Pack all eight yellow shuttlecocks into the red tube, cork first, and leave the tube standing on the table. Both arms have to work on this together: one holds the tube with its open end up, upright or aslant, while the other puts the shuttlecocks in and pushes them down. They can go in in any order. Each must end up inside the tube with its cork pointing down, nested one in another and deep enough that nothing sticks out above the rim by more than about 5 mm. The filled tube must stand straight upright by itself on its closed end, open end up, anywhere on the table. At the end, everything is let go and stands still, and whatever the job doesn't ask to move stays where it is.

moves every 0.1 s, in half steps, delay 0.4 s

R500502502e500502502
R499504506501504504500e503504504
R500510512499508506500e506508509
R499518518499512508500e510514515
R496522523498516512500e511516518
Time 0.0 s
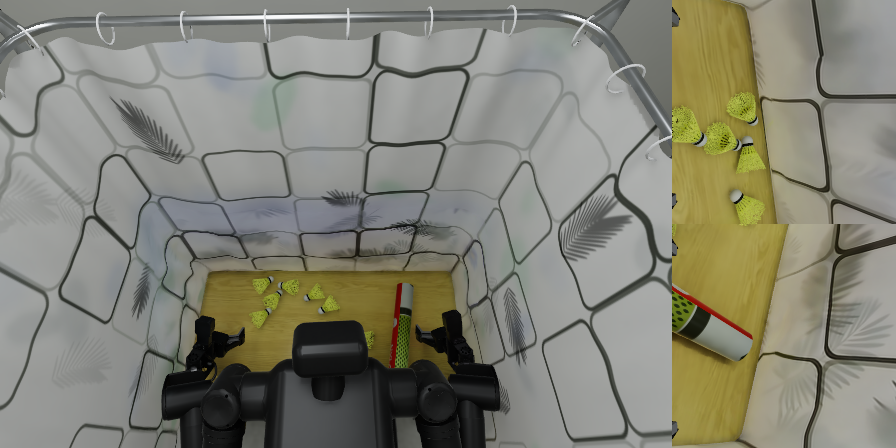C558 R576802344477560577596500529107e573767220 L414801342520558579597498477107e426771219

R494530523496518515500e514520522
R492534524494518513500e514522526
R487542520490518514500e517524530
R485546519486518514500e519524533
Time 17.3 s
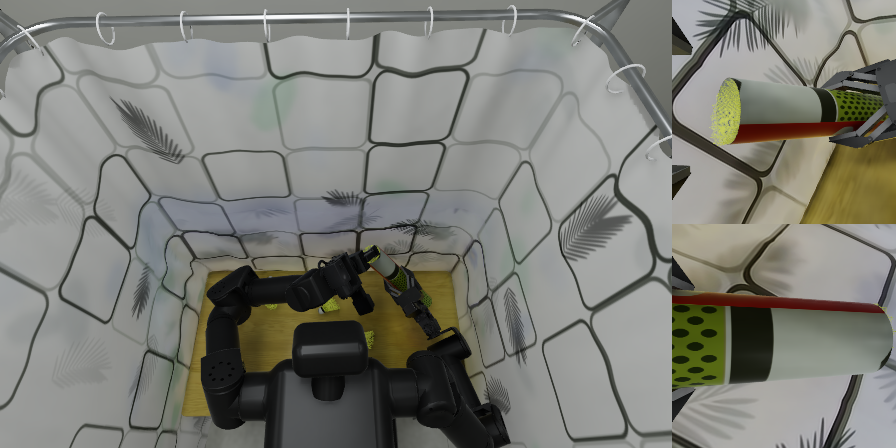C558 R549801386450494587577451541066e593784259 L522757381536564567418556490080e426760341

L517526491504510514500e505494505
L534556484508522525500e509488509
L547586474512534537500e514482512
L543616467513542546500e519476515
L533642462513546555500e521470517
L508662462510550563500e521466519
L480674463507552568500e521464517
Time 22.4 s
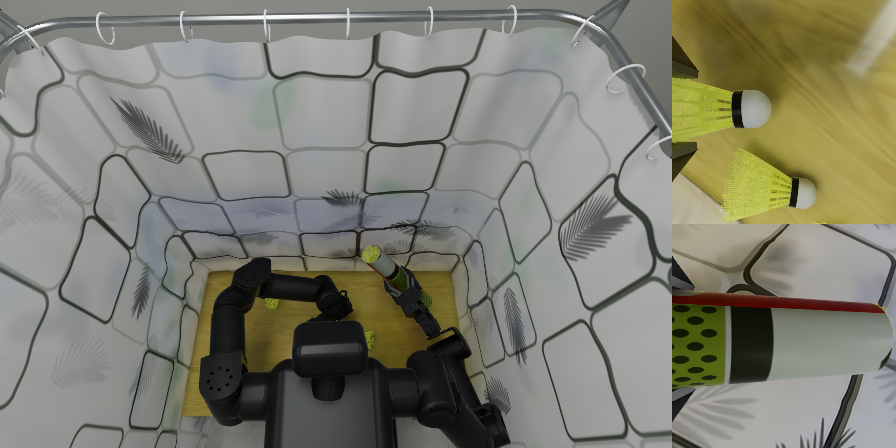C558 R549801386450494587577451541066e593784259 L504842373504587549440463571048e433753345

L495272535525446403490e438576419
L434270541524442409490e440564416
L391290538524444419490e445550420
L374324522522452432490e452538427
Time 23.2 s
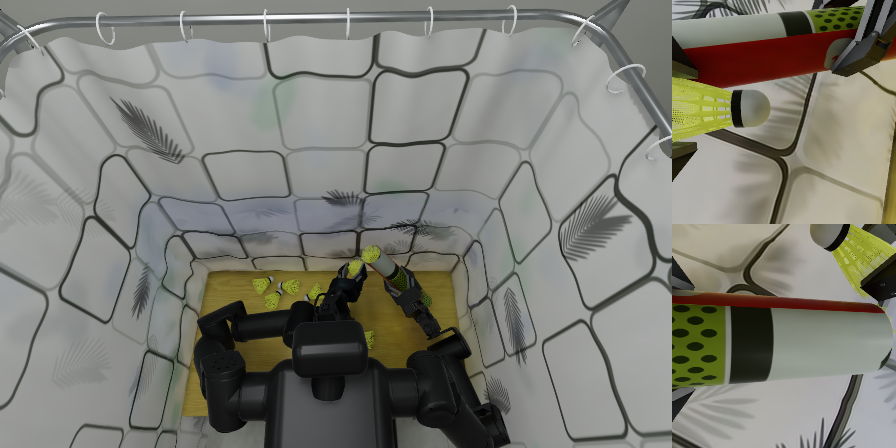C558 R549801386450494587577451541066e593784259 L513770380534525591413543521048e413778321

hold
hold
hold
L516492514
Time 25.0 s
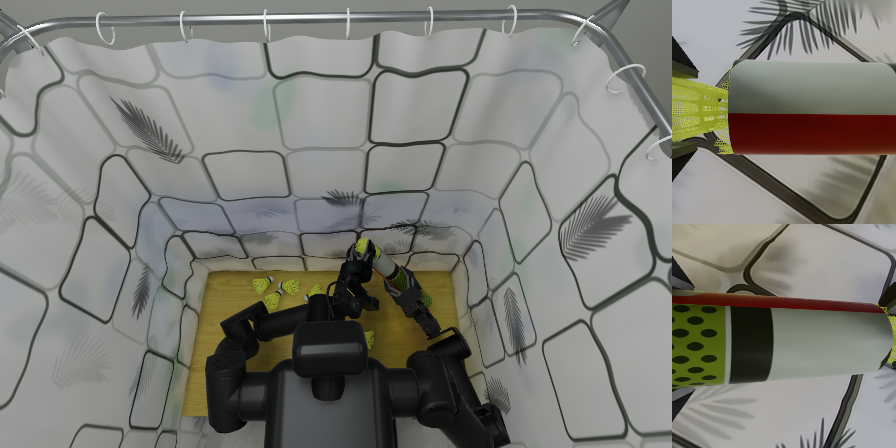C558 R549801386450494587577451541066e593784259 L522759390525513596420558513048e430783323

L457446446500500500509
L445426434
L443424436e460478514
L468452463
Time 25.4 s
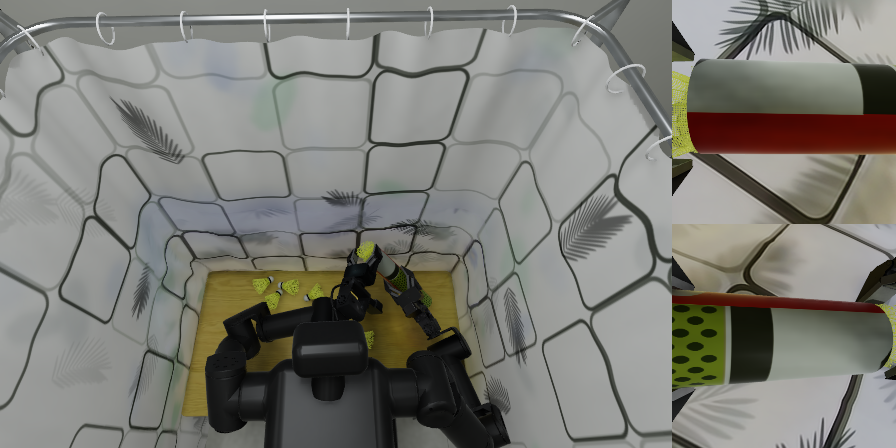C558 R549801386450494587577451541066e593784259 L524762389525514596420558512075e431783323

L492480487
hold
hold
L506504501501502506500e501496504
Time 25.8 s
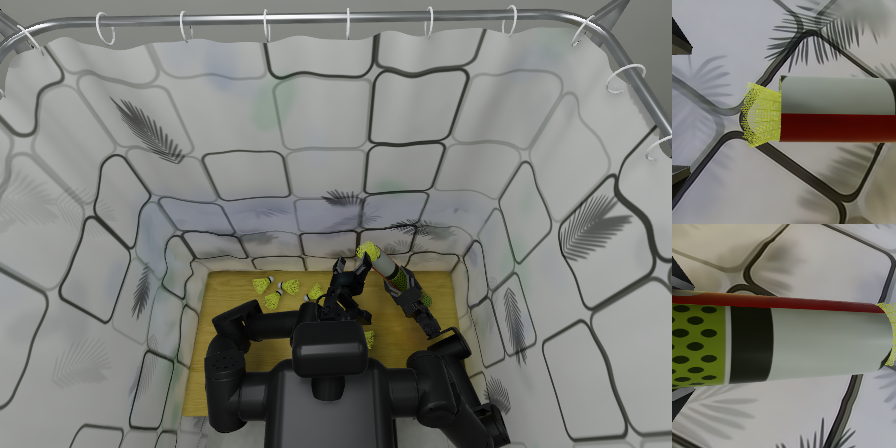C558 R549801386450494587577451541066e593784259 L514750377525514596420559512080e424780324

L525520504505510517500e498490511
L546544509509520533500e493480519
L561576513510528551500e490472526
L563608516510534563500e489462532
L553640518505540572500e486454537
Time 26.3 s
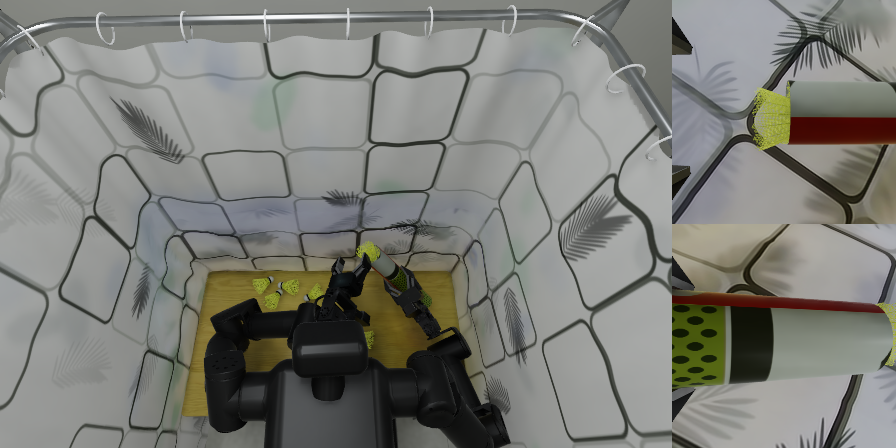C558 R549801386450494587577451541066e593784259 L515750376527513595419556515080e423779325

L527672518501544581500e484448537
L491690520493544584500e481444535
L447698523483540584500e481440533
L402690524476534581500e481438531
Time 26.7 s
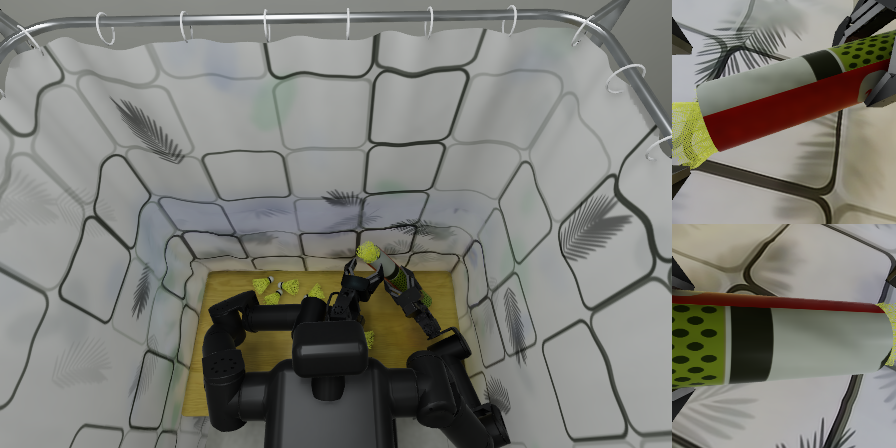C558 R549801386450494587577451541066e593784259 L528768378542521589410522537080e421773330

L366670523471526575500e480440527
L345640517468516568500e483444523
L340604511469510560500e485448519
L355572507471504547500e488456514
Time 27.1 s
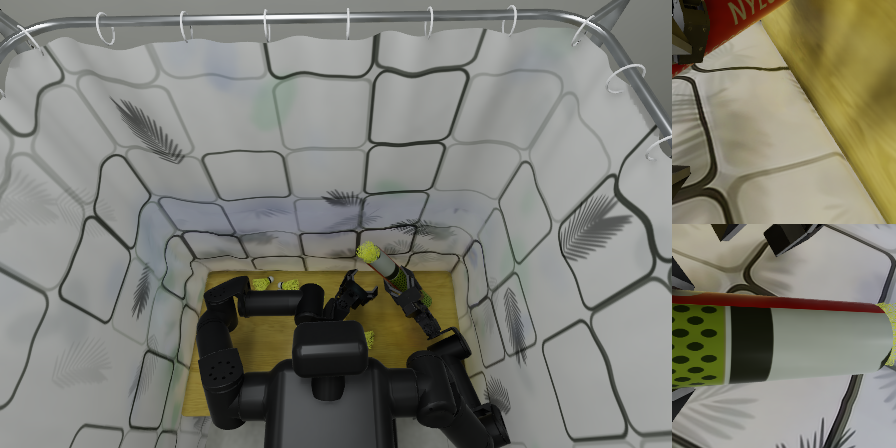C558 R549801386450494587577451541066e593784259 L524807380546555570428478565080e418762337

L385542504477500534500e491468509
L430520503487498520500e495480505
L470506503495500509500e498492502
L492502501
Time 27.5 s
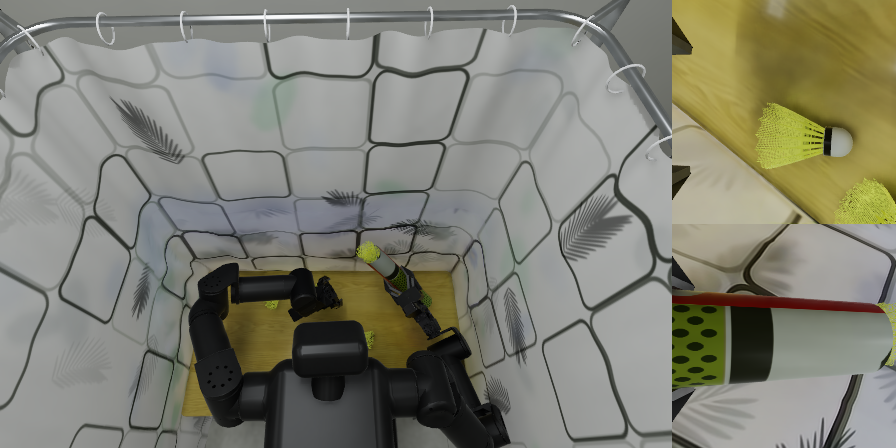C558 R549801386450494587577451541066e593784259 L494834381521585548450467580080e414752341

hold
hold
hold
L502518510496498501500
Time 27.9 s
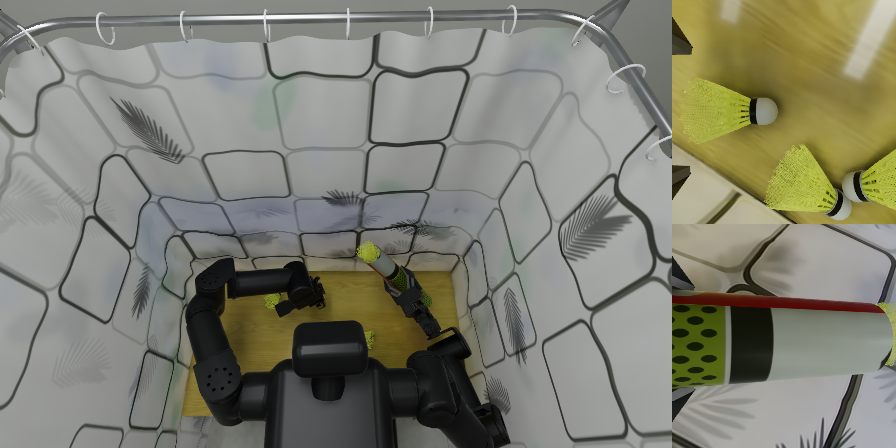C558 R549801386450494587577451541066e593784259 L482838381510591541454468583080e413748342

L505536517494496503500
L507552519
L509558519
L504552515
L506542513
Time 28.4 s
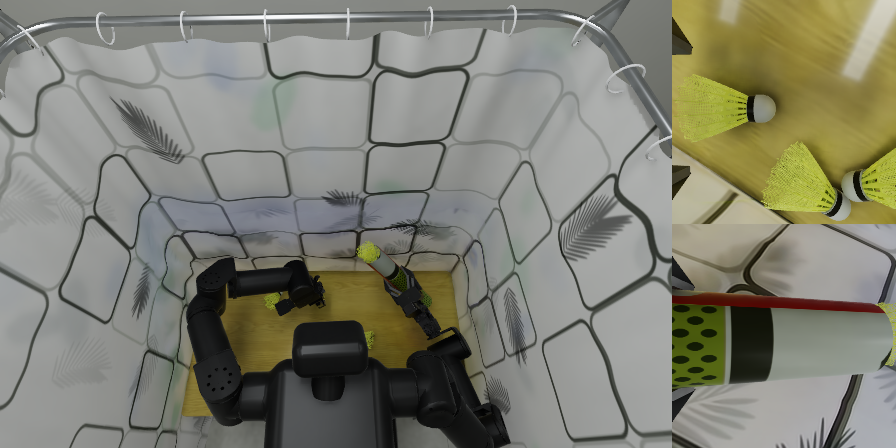C558 R549801386450494587577451541066e593784259 L482840383509591540454468583080e415749342

L503522506500500500460
L502508500500500500460
L502502498500502500460
L502502498500502500477
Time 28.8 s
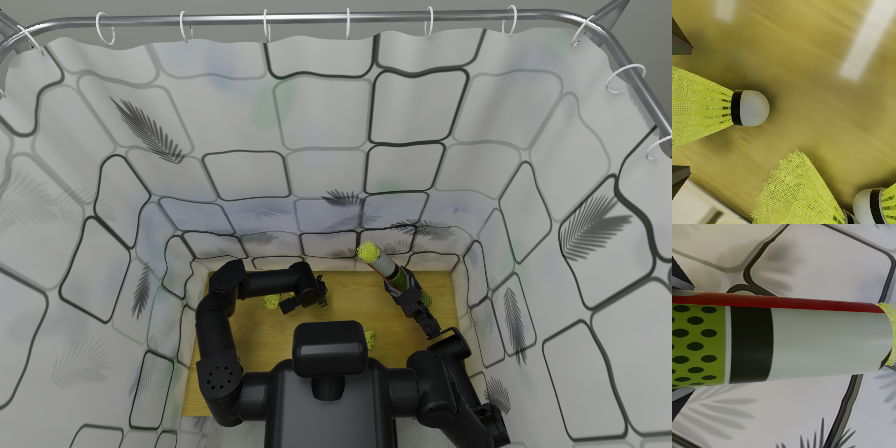C558 R549801386450494587577451541066e593784259 L483850387508592539453469583080e420753343

L502502498500500500481
L502500498500500500481
L502500498500500500481
L501464492501498496490
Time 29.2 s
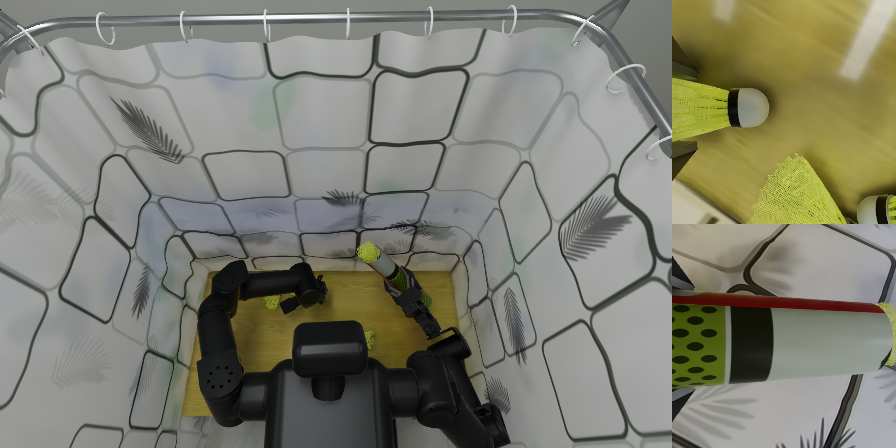C558 R549801386450494587577451541066e593784259 L483851388508592539454469583047e421754343

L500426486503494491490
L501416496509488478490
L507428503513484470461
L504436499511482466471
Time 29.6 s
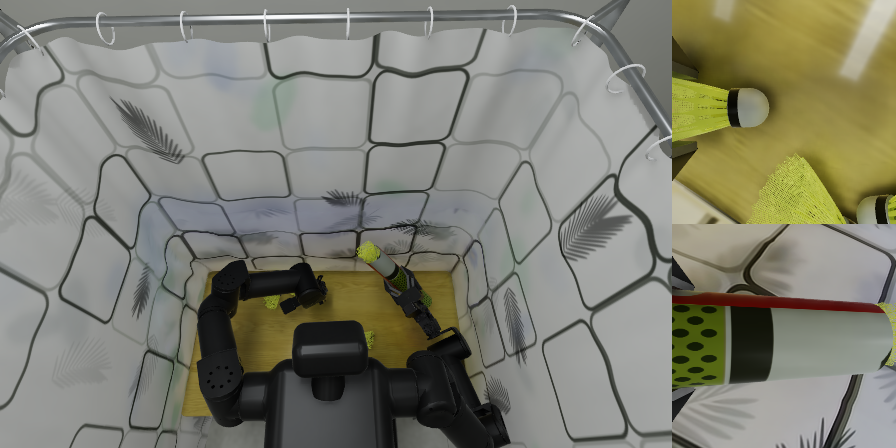C558 R549801386450494587577451541066e593784259 L483851388508592539454469583047e421754343

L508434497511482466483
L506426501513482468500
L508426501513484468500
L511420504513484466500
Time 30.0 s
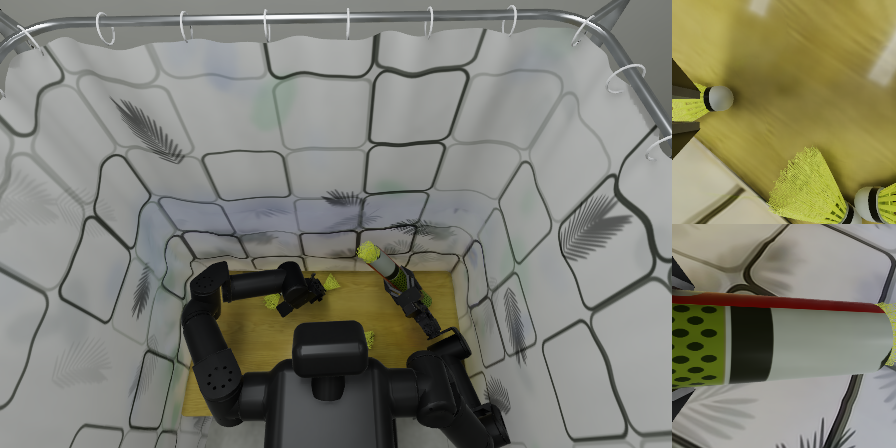C558 R549801386450494587577451541066e593784259 L484836386519587546442472576009e408750339

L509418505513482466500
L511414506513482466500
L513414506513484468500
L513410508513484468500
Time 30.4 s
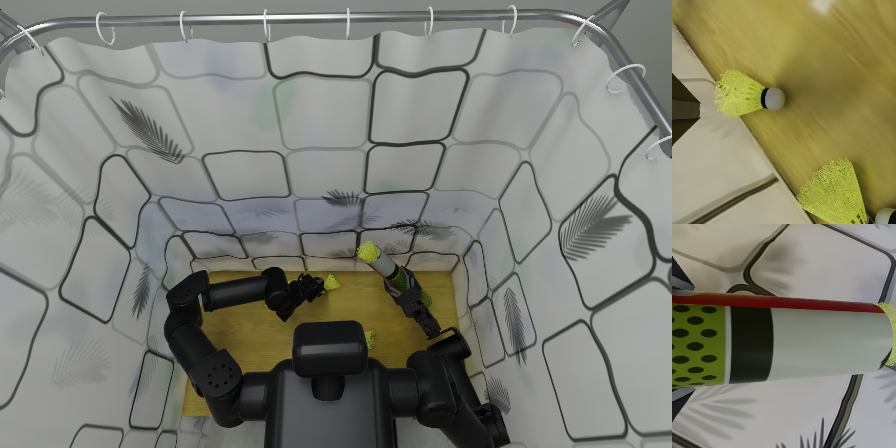C558 R549801386450494587577451541066e593784259 L486822386532576556427482566000e396750331

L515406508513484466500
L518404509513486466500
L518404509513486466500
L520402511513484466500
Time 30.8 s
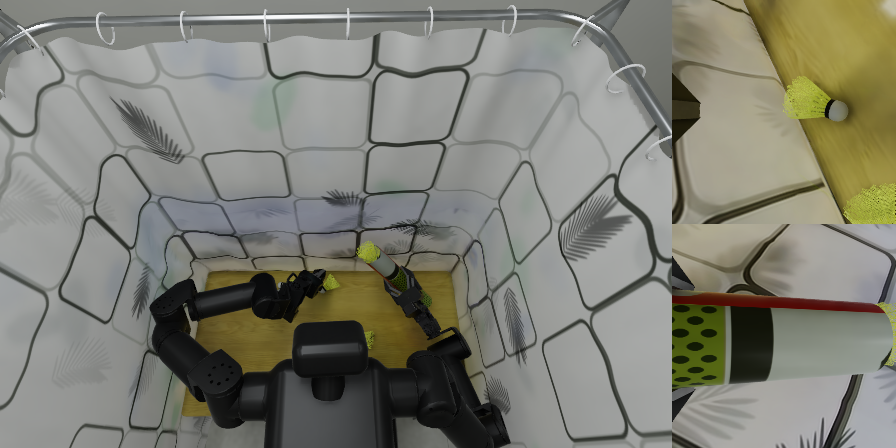C558 R549801386450494587577451541066e593784259 L489804387542561567417495556000e389750325

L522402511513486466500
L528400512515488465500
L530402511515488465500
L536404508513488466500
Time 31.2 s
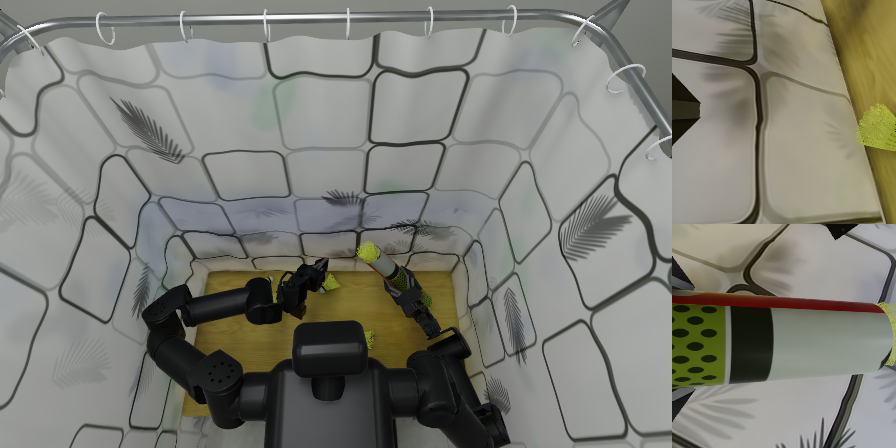C558 R549801386450494587577451541066e593784259 L492785390547544577412512547000e386751321

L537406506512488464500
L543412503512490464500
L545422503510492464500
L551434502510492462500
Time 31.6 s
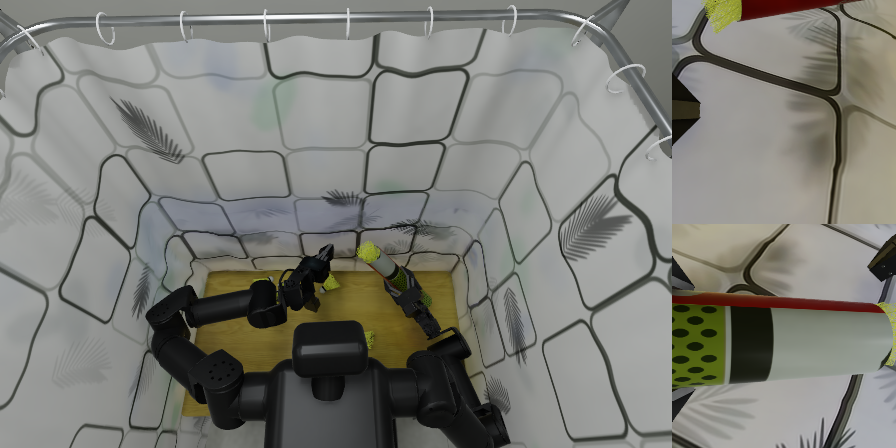C558 R549801386450494587577451541066e593784259 L497765392547524585413529540000e389754323

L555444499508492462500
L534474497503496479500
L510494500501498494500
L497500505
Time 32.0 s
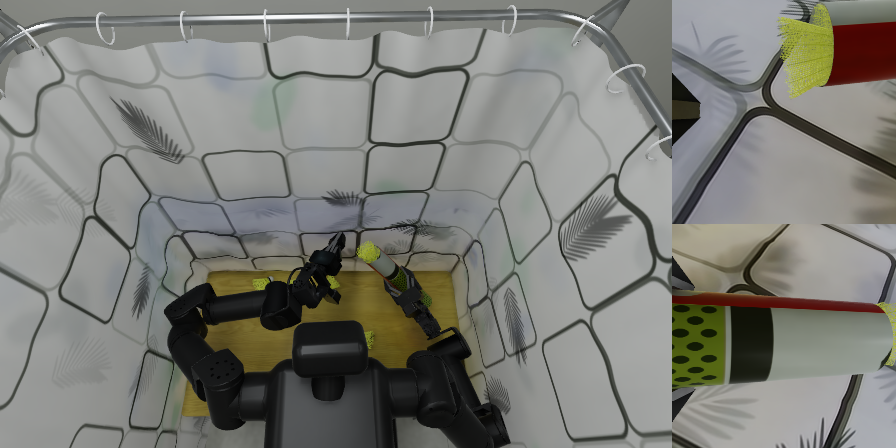C558 R549801386450494587577451541066e593784259 L506747393545504589421548538000e398760327

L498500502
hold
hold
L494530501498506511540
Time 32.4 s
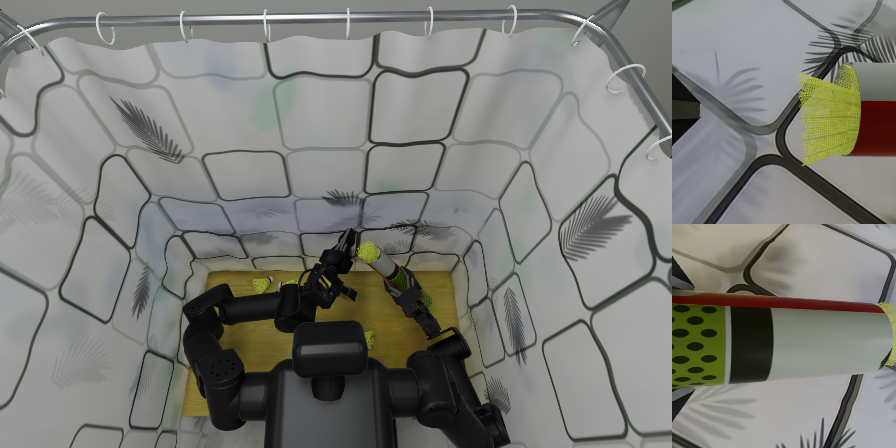C558 R549801386450494587577451541066e593784259 L512742392543495590426557537000e406766329

L490560502493512521540
L488558500493512521540
L490554500495512521540
L488564500494514523540
L486558500495510521527
L486558502493508521512
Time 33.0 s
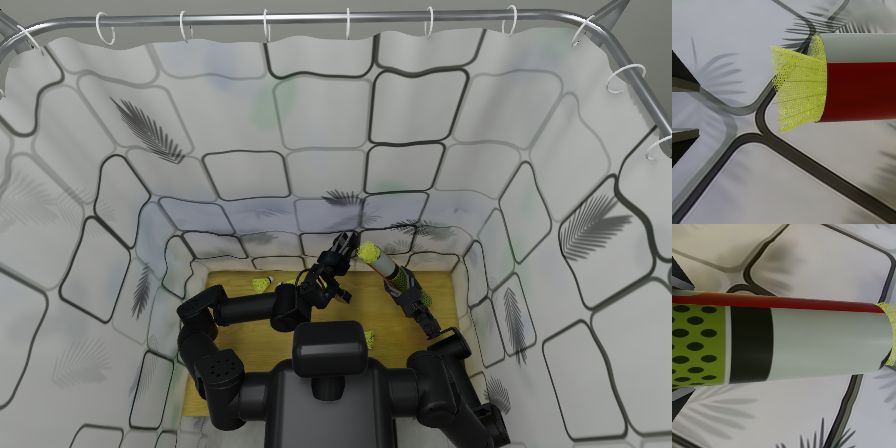C558 R549801386450494587577451541066e593784259 L511750393547502588424551539034e402764328

L488568502492512526500
L486558504493510521500
L485558504493508521500
L486568502492510526500
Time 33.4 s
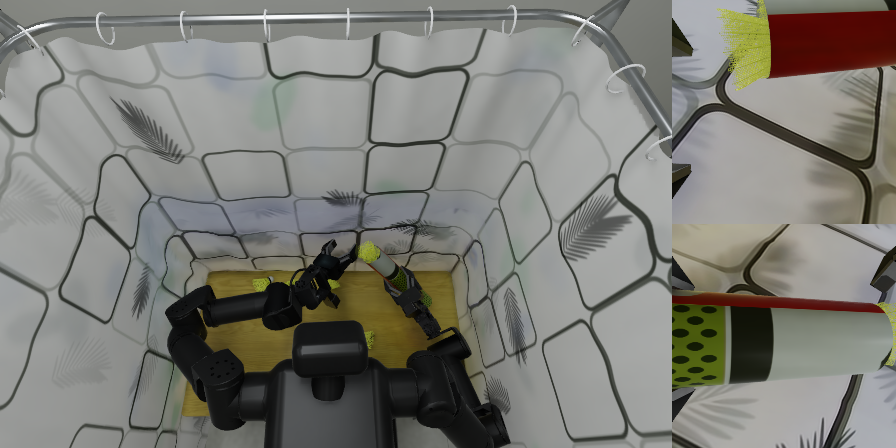C558 R549801386450494587577451541066e593784259 L509761392553513584421542544079e397761326

L485556504491508522500
L485554504491508522500
L485564504490510526500
L486554504491508522500
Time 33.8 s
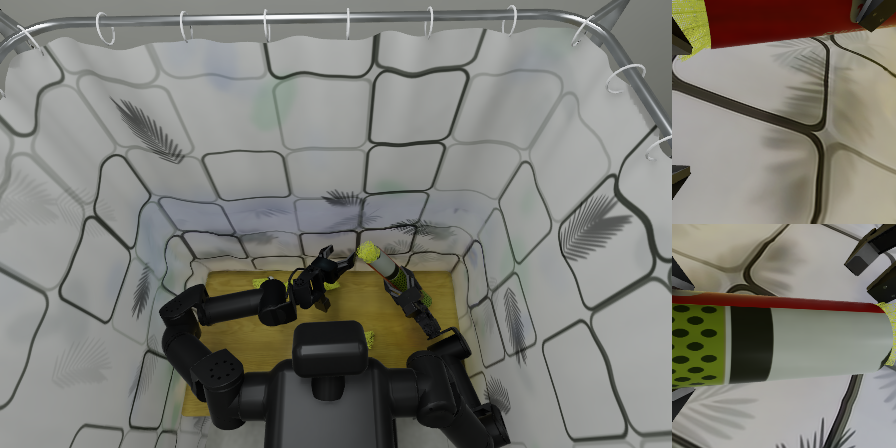C558 R549801386450494587577451541066e593784259 L507774392556527578418531548080e394757325

L488552504491508522500
L490564502488510526500
L490548504491508520500
L490548504491508520500
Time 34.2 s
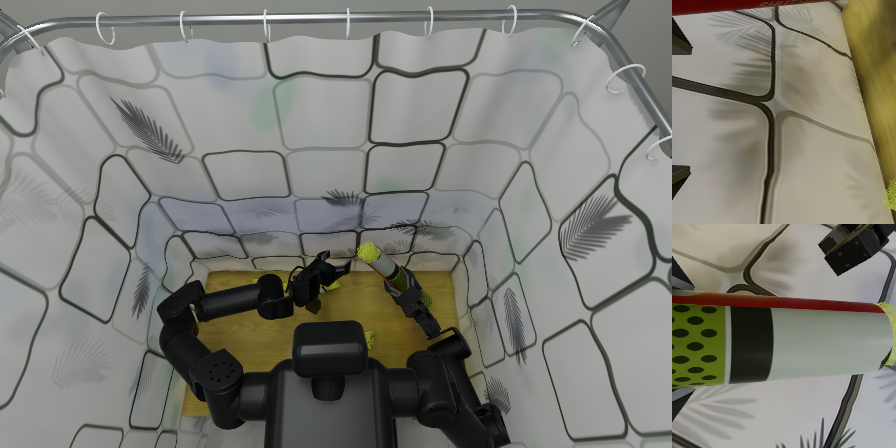C558 R549801386450494587577451541066e593784259 L504786393555541572417521552080e393755327

L488564502488510526500
L492546501491508520500
L490544504491508520500
L488560504486510527500
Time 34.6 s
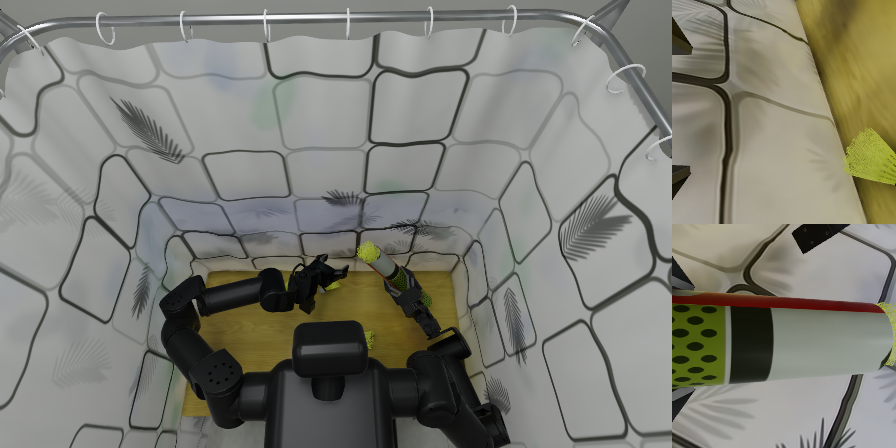C558 R549801386450494587577451541066e593784259 L502797393552554566418512555080e395752329

L486570504483512533500
L488566504483512533500
L489564506483512531500
L490562504484510529500
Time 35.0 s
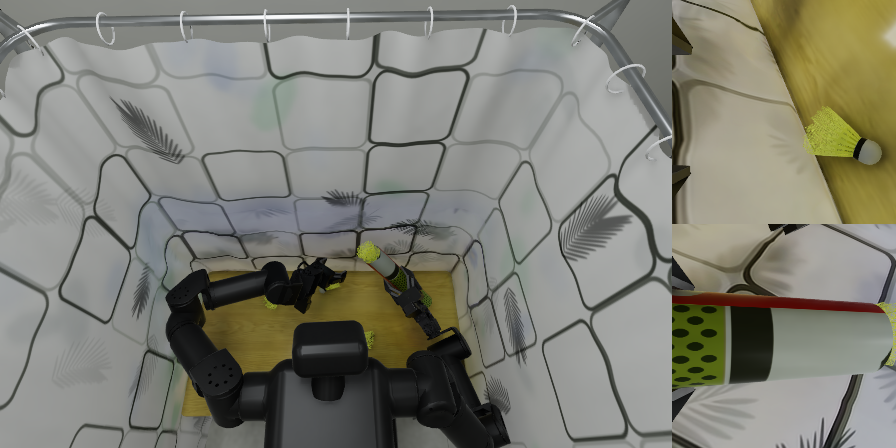C558 R549801386450494587577451541066e593784259 L500809393546567558420504560080e400750334

L493536505491506520500
L494532501491506518500
L492534503489506518500
L494536501489506518500
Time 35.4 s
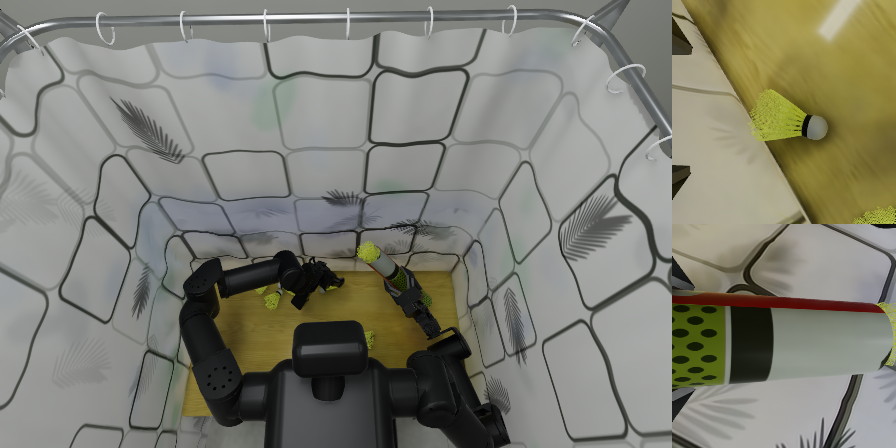C558 R549801386450494587577451541066e593784259 L498822394534583545426494567080e409748341

L494522503494504511500
L496516501493504509500
L496518501494504511500
L498516502494504511500
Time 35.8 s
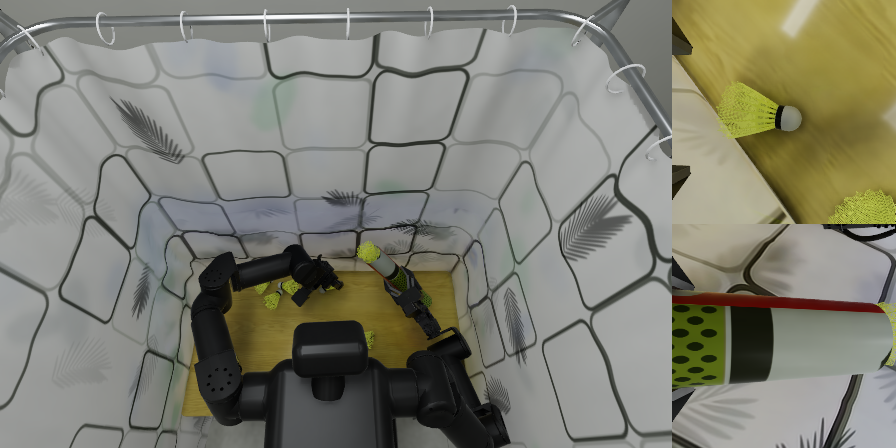C558 R549801386450494587577451541066e593784259 L496830394524590537430490571080e418747344

L496514501495504509500
L496510503497502507500
L496510501497502507500
L498510500497502507500
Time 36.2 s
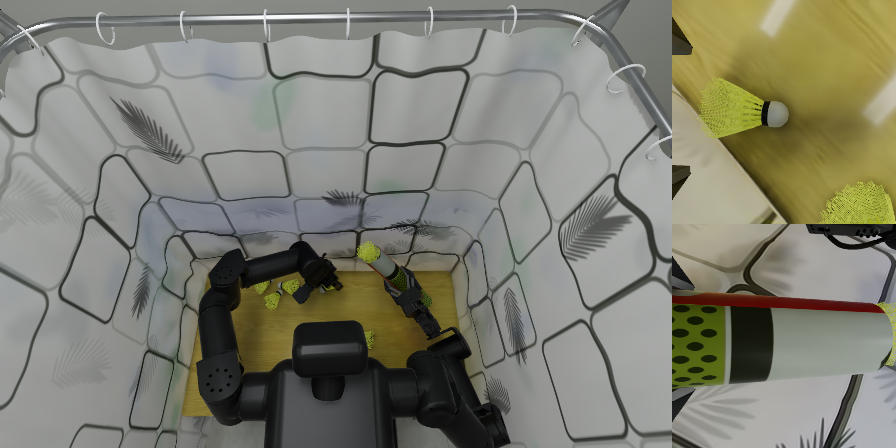C558 R549801386450494587577451541066e593784259 L496833394519593532432488573080e424746346

L496510501497502507500
L498508500497502505500
L498504500
hold
